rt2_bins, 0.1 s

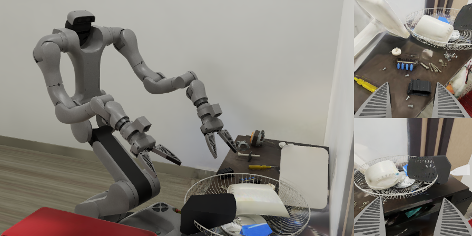R 516 -224 152, 90 0 -44, 1 -100 1, 119. L 521 135 93, 71 -24 -66, -33 -94 -1, 93. Base. Camera 1410 -1158 820, -63 70 -34, 74 67 0

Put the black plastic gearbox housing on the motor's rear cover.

0 128 128 128 128 128 128 2 129 127 127 129 129 126 54 128 128 128
